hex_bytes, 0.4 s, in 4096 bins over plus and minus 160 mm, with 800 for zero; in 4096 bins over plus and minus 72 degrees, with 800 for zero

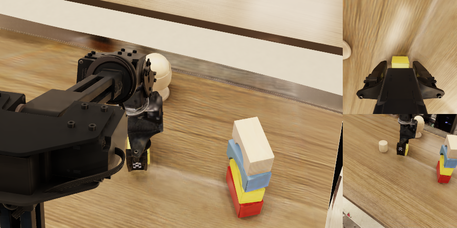R -47 566 388, 1 100 0, 8 0 -100, 48. Camera 589, 0 79 62, 100 0 0

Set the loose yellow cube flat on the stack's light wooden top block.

7FD80680D8007F98066FC
